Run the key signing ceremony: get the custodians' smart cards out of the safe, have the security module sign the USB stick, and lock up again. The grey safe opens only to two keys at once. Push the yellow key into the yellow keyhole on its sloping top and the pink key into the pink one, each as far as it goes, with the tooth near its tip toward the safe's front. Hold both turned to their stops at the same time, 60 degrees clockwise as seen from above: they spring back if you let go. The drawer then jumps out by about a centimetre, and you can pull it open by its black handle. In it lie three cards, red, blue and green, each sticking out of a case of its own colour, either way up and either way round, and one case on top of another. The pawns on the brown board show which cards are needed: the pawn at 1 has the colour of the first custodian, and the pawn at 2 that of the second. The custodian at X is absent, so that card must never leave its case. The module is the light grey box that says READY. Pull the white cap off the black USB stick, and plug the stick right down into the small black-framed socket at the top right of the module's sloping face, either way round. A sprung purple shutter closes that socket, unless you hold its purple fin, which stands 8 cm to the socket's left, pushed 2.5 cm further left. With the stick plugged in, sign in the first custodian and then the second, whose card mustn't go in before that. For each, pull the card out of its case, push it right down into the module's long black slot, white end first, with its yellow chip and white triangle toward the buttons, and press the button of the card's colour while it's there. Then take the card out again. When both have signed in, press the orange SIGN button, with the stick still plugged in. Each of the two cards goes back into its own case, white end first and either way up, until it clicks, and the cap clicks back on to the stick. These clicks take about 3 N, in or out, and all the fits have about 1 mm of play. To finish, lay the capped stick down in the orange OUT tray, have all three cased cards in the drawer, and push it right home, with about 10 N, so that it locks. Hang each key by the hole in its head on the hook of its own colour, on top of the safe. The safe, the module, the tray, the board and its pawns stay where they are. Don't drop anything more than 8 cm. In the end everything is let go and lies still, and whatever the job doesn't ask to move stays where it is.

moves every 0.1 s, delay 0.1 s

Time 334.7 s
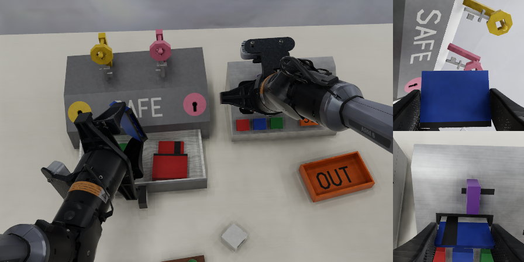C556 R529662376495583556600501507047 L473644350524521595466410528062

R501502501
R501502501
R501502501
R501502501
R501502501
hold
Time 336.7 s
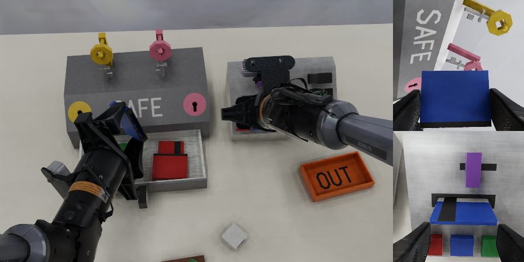C556 R529667372496581558600500506059 L473644350524521595466410528062

R481504485498496501500
R484505486497497501500
R486507489497497501500
R488508492498497500500
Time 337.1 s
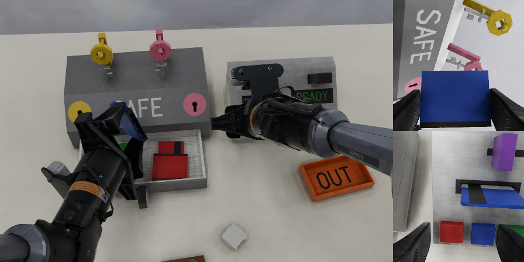C556 R524668368493582557600502509059 L473644350524521595466410528062

R490509495498497500500
R492509496
R495510499
R497509502
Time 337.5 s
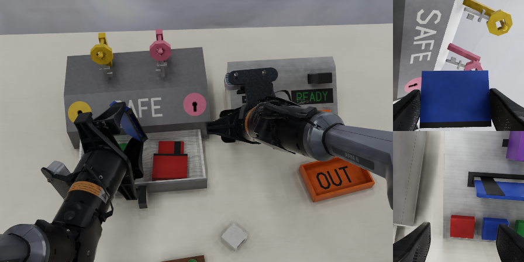C556 R522669367492582556599502511059 L473644350524521595466410528062

R497509504
R498508504
R499506503
R499504502
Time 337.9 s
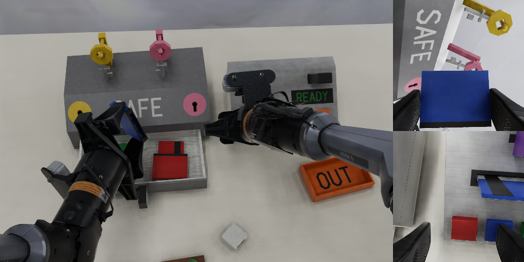C556 R522671368492583556599502511059 L473644350524521595466410528062

R499504502
R499504502
R499503501
R499502500
hold
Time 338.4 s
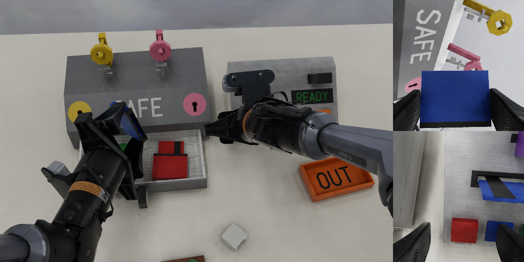C556 R522672368492583556599502511059 L473644350524520595466410528062

hold
R500493494500500500507
R500485488500500500507
R508483493501502500500
R518483498502504499500
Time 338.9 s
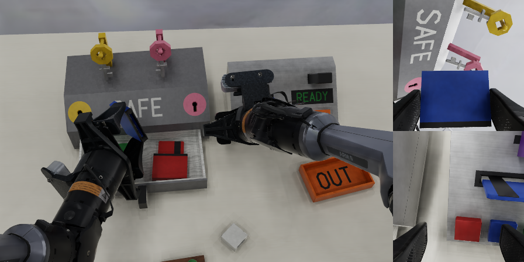C556 R521670367491582556599503512065 L473644350524520595466410528062

R524487505503505498500
R527490509503506497500
R523492509503505498500
R516490509502504498500
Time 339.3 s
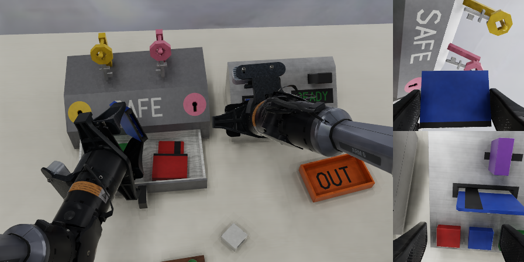C556 R526668370493581558600502509066 L473644350524520595466410528062

R510487510502503499500
R506483512
R505483513
R505489507
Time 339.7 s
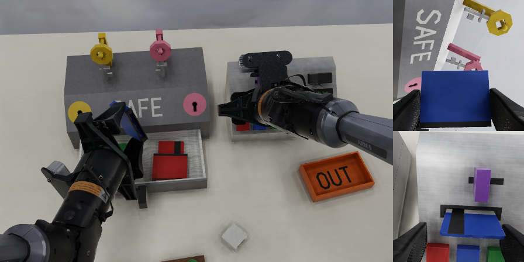C556 R528664375493579561600502508066 L473644350524520595466410528062

R506496501498502498500
R506500497498502498500
R506500497498502498500
R505499497499503498500
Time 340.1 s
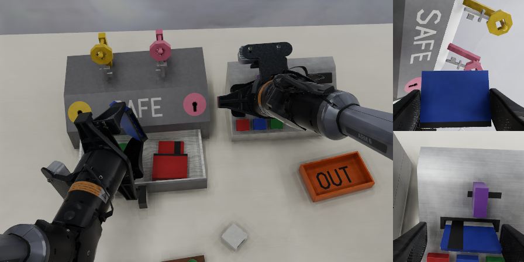C556 R528663377493579561600502508066 L473644350524520595466410528062

R505498497499503498500
R504498497
R501498498
R499497499
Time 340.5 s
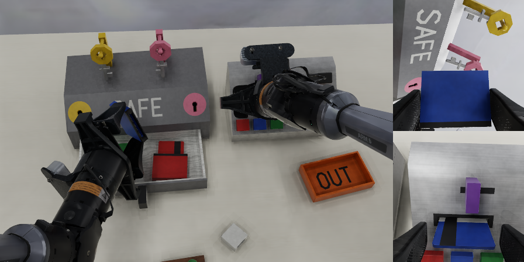C556 R530663376496580560600500506066 L473644350524520595466410528062

R499497499
R499497500
R499497500
R499498500
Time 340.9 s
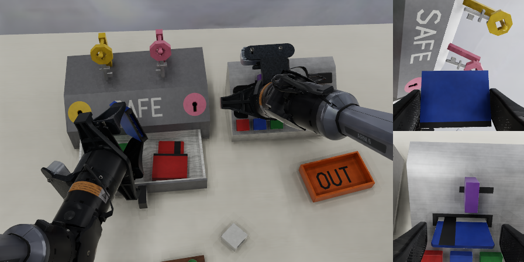C556 R530663376497580560600500506066 L473644350524520595466410528062

R500498500
hold
hold
hold
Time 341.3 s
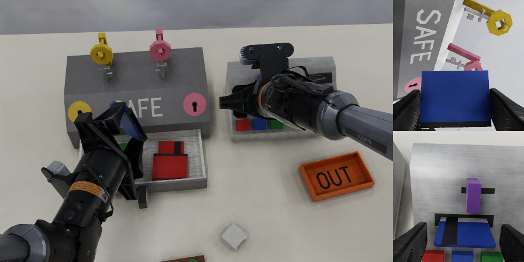C556 R529663376496580560600500506066 L473644350524520595466410528062

hold
hold
R500500500500500500460
R500500500500500500460
R500500500500500500460
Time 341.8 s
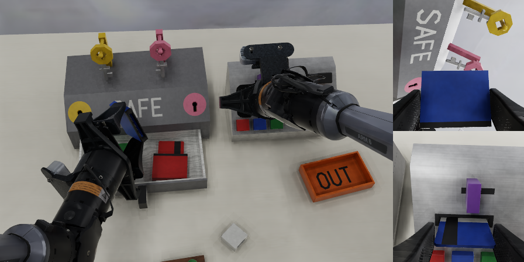C556 R529663376496580560600500506049 L473644350524520595466410528062

R500500500500500500460
R500500500500500500460
R500500500500500500460
R500495497498500500490
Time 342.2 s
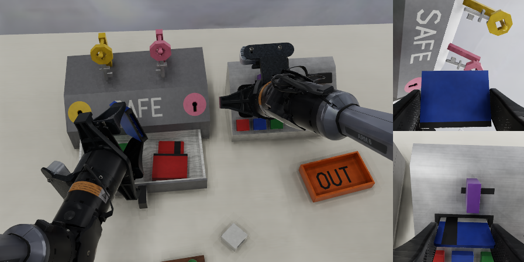C556 R529663376497580560600500506047 L473644350524520595466410528062

R500490495495500500490
R500481488496499500490
R499475483
R499473480
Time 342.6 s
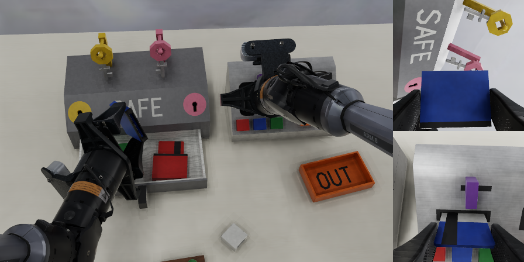C556 R530659374497582558600500506047 L473644350524520595466410528062

R497474478499500502490
R489478477499502509490
R481483475498504516490
R475490474497505520490
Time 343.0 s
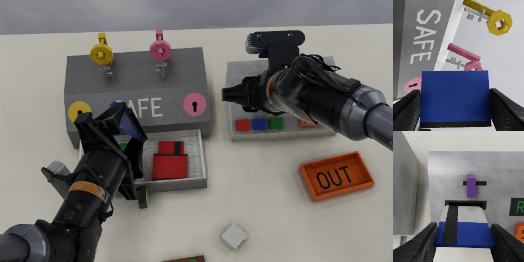C556 R529649368494581558600505504047 L473644350524520595466410528062

R471491475497506524490
R468489476498506525490
R468488477498507526490
R468487477499507526490
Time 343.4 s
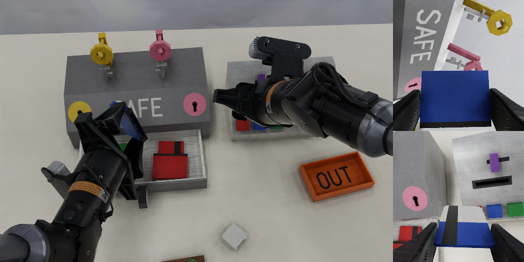C556 R521646359479580556596528497047 L473644350524520595466410528062

R468487477499507526490
R468486477499507526490
R469486478499507526490
R470486478499507527490
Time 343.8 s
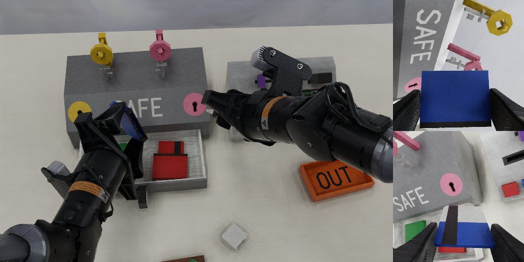C556 R513642351463574556585551488047 L473644350524520595466410528062

R470485478498507527490
R469484478498507526490
R469484478499507526490
R471484479499507526490
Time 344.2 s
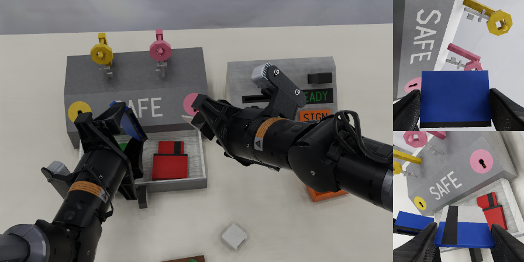C556 R504637343448564557567572480047 L473644350524520595466410528062

R474486481499507524490
R481488487500506518490
R484491491500506515490 L500500501
R486493494500506512490
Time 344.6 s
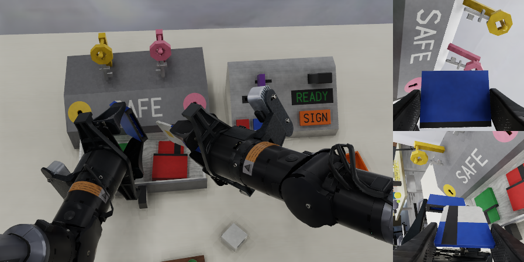C556 R496634336438552559547584474047 L473644350524520595466410528062

R487494495501505511490 L500500501
R491496497501504508490
R493500501501502505490
R494504504500502503490
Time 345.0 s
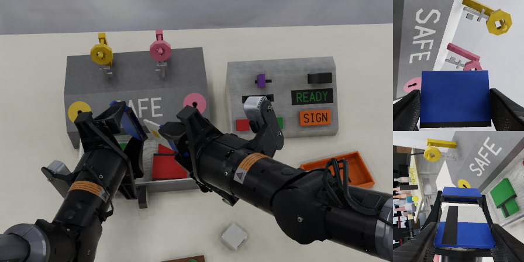C556 R492631334435545561536589473047 L473644350524520595466410528062

R493506506
R492507507
R491505509501501501490
R493502508
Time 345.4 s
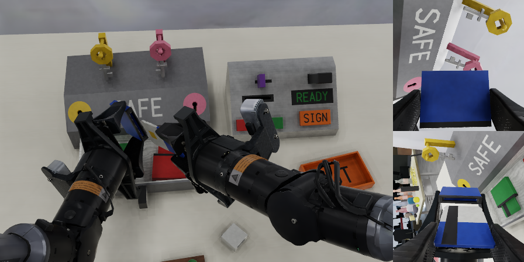C556 R490632335435545562535589471047 L473644350524520595466410528062

R495501506
R496500504
R496500504
R496500504
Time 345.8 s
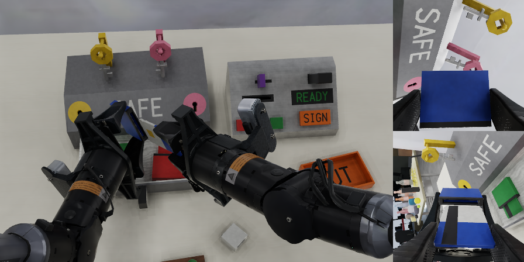C556 R490633335435545562534589470047 L473644350524520595466410528062

R496500504
R497500503
R499500502
hold
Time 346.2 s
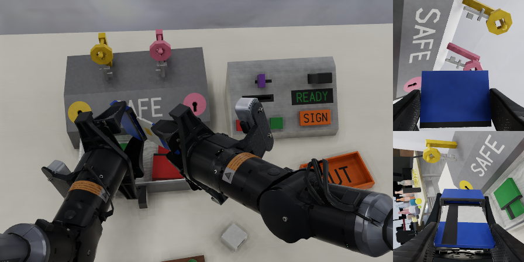C556 R489633336435544562533590471047 L473644350524520595466410528062

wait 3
R498502501
R497503503
R496503503
R497502504
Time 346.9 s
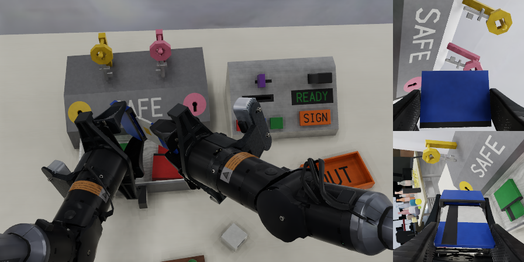C556 R488634337436544563534590472047 L473644350524520595466410528062

R498501502
hold
hold
hold
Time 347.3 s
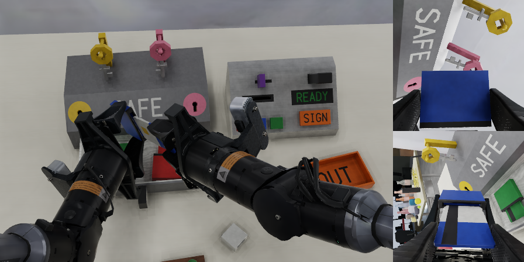C556 R487634337435544563534590472047 L473644350524520595466410528062

R499500502
R499500503
R498501503
R498502504
R498503505
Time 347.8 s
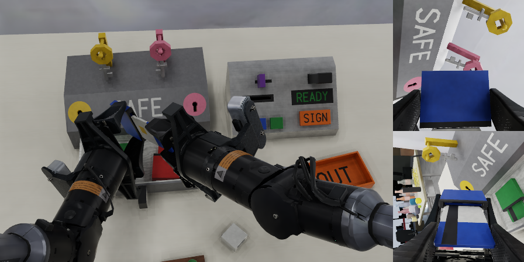C556 R487634338435544562533590472047 L473644350524520595466410528062

R497503506
R494505510
R491507513 L502499500
R493506510 L502499500
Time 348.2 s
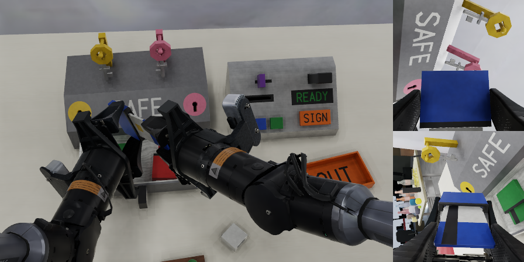C556 R485635340435544562533590472047 L472644351523521595466410528062

R494506509 L502499500
R494505508
R493505509
R496503506
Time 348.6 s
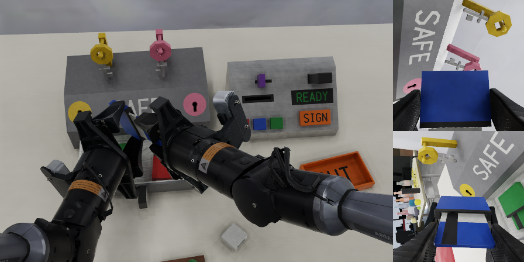C556 R482638343435544562533590472047 L473644351524520595466410528062

R496503505
R496503505
R495504506
R495505506
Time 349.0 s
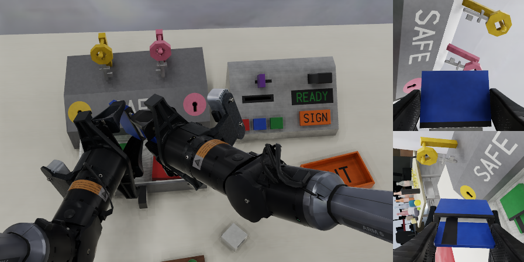C556 R480638344435544563533590472047 L473644351524520595466410528062

R496504506
R498503504
R499501502
hold
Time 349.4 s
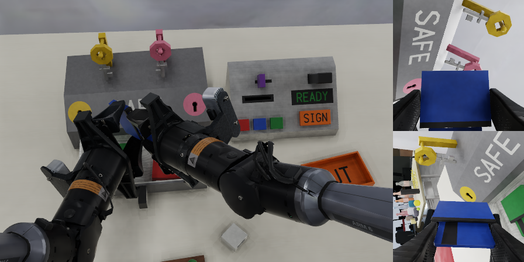C556 R479639346435544562533590472047 L473644351524520595466410528062

hold
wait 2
R500501501499501500516
R500501501499501500516
R501501501500501500514
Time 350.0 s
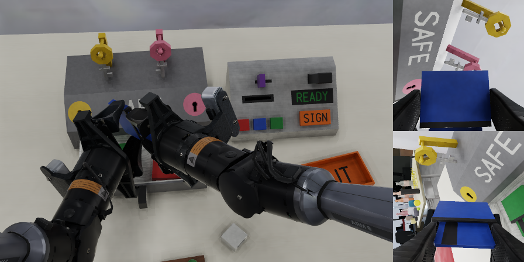C556 R478639346435543563533590472054 L473644351524520595466410528062

R502502499 L498500500
R502502499 L496500501
R501501499 L496500501
R501501499 L497500501
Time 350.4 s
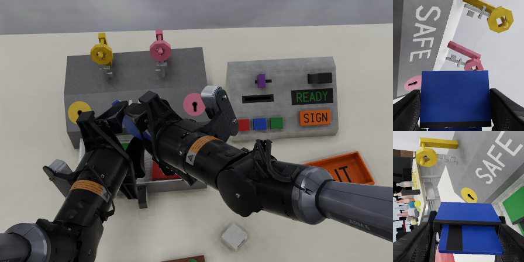C556 R478639346436543563533590472061 L474644351525520595467410528062

R508496490 L497500501
R515491481 L497500500
R518488478502498499500 L498500500
R517484480505497498500
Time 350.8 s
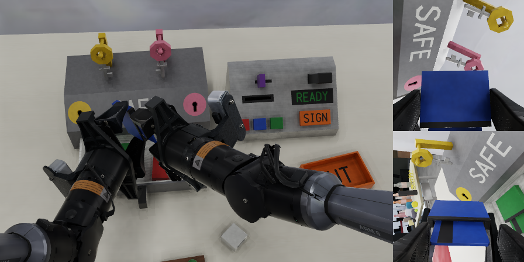C556 R482640344436545563534589471061 L474644351525520595467410528062

R510487487504497499500 L497504501499503507490
R505490493503498499500 L495507502498506514490
R502493497 L495510502497510520490
R501495498 L498510501497512523490
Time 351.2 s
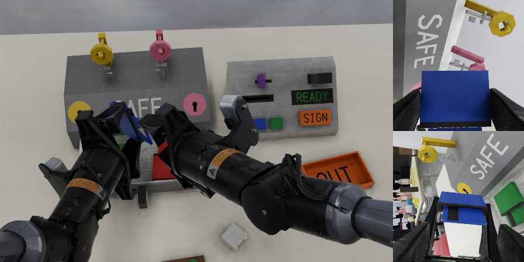C556 R485637340436544563536590474061 L472646351526525593474409531062

R501496498 L499509501497513523490
R501496498 L499509501497513524490
R501497498 L498509501497513524490
R500498499 L498509501497513524490
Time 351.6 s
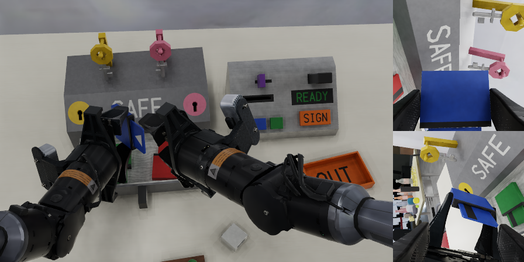C556 R485636340435544563536590474061 L470650351530537588501408538062

R504499496506495497500 L497508502497513523490
R508498493512491493500 L497508502497513523490
R509498493516488491500 L497509502497513523490
R509496494518488491500 L496509501497513523490
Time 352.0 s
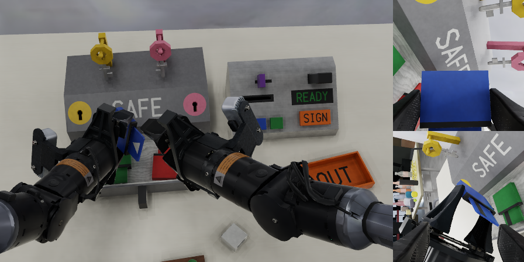C556 R486636337433542561542589484061 L469653352532549581528413542062

R509496495518488491500 L496509501497513524490
R509496494518488491500 L495510501497513524490
R509496495519488491500 L496510501497513524490
R508496494519487491500 L496511501497513523490
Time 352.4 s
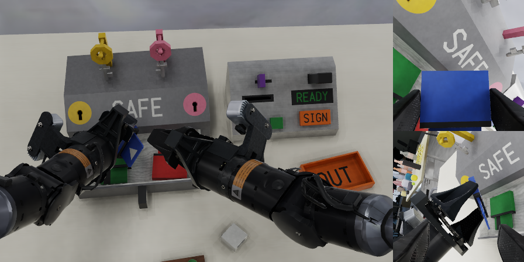C556 R490636335429538559551585507061 L468656352530560574553425540062

R508496494519487490500 L497513500496513523490
R508496493519487490500 L497515500495513523490
R508496493519487490500 L496516499494513524490
R508497493518487490500 L496515499494513524490
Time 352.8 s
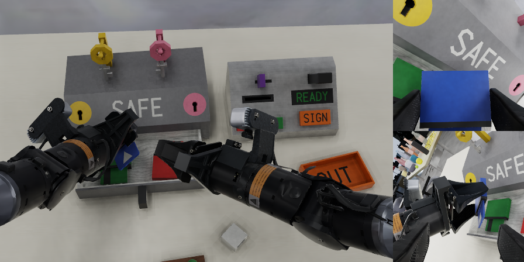C556 R492635333424534555557576532061 L466659353524570567574442534062

R508497493518487490500 L495514500495513524490
R508497493518487490500 L494514501496512524490
R508497493519487490500 L494513501496512524490
R509498493519487490500 L494513501496511524490
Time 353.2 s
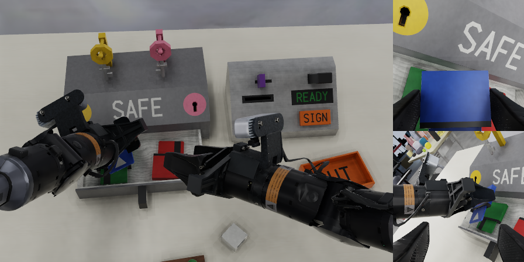C556 R495634330419532550558560555061 L464663353514578560590464525062

R509498492518487490500 L494514501496511524490
R508498492518487490500 L494515501495512524490
R508498492518487490500 L494516501496510521490
R508498492518487491500 L495517501497509517490
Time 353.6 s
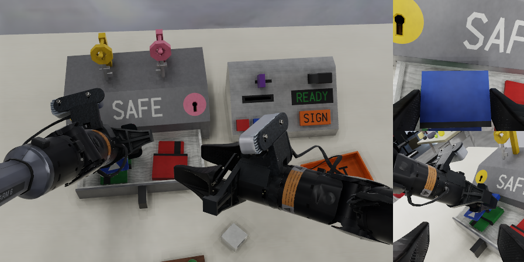C556 R498634327416531544554541574062 L463667354502583555598488515062

R508498493515488492500 L497516501498505511490
R506499494512490493500 L498514501499502506490
R505499496510493495500 L498512501499500503490
R504499497508494496500 L499511501
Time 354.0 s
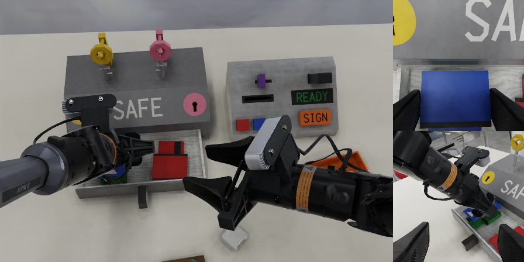C556 R500634325413532538546523586062 L461671354496585553600499509062

R503499498506496498500 L499509501
R502499499503498499500 L500509500
L500510500
R501499501 L500510500
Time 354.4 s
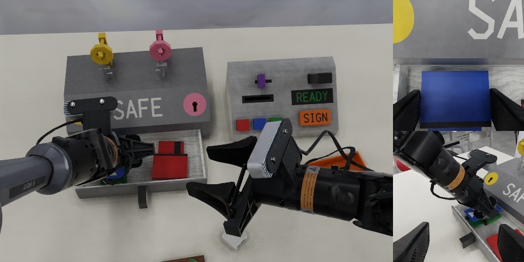C556 R501634324412532536542516589062 L461673355496585553600500509062

R502499502 L500509499
R502499502 L499506498
L499505497
L499505497
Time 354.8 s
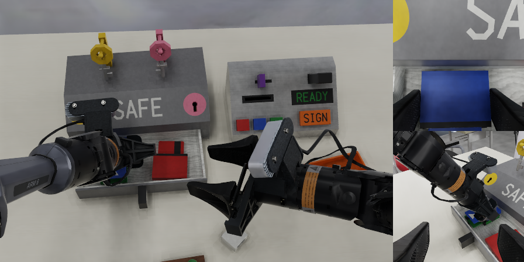C556 R501634324412532536542515589062 L462675355496584554600499509062

L499505497
L499504497
L499502498
hold
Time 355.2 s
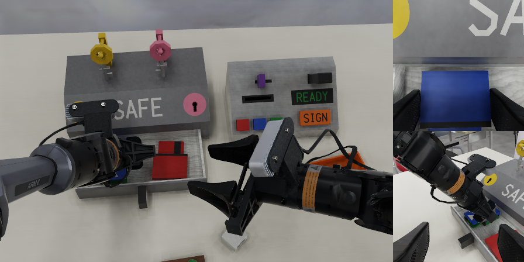C556 R501633324412532536542515589062 L461675355495585553600500509062

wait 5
L500501499500500500514
L500501499500500500511
L500501499500500500509
hold
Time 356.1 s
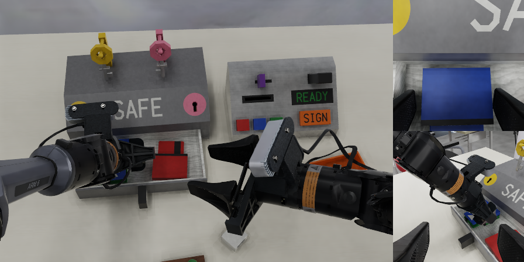C556 R501633324412532536542515589062 L461676354495585552600500509072

L501498502
L501499502
L501490502
L501481502
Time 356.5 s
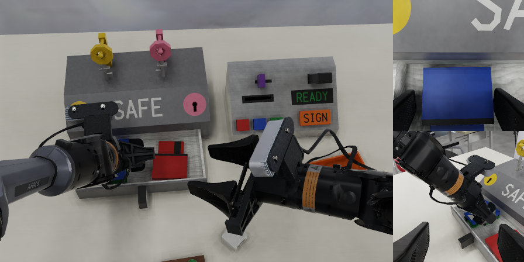C556 R501633324412532536542515589062 L461676354495585552600500509072

L508476500498501500500
L514473499496501499500
L526479494489503500500
L535486490484504500500
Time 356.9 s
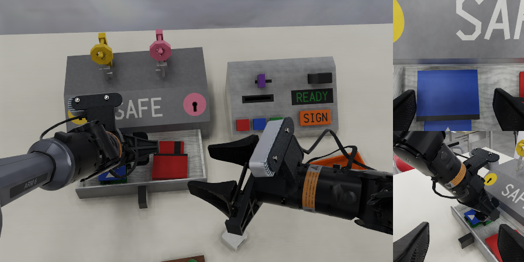C556 R501633324412532536542515589062 L464671354496587550600500508072

L530492491486504500500
L529498489485504500500
L527500489485503500500
L528499490486503500500
